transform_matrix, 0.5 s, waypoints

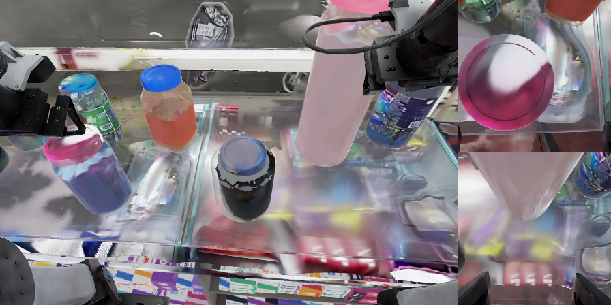R 306 -228 332, 51 -6 -86, 3 -100 8, 61. L 231 349 286, 52 -3 -86, -1 -100 3, 98. Camera -82 -5 568, 68 9 -72, 8 -100 -4
right matrix: 0.858 0.027 0.513 0.306 0.065 -0.996 -0.055 -0.228 0.509 0.081 -0.857 0.332; gripper: 0.061
left matrix: 0.857 -0.007 0.515 0.231 0.008 -1.000 -0.028 0.349 0.515 0.028 -0.856 0.286; gripper: 0.098

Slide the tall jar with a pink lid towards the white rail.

right matrix: 0.665 -0.220 0.713 0.390 0.039 -0.944 -0.327 -0.096 0.746 0.246 -0.620 0.338
left matrix: 0.599 -0.237 0.765 0.182 -0.116 -0.971 -0.210 0.398 0.792 0.037 -0.609 0.209
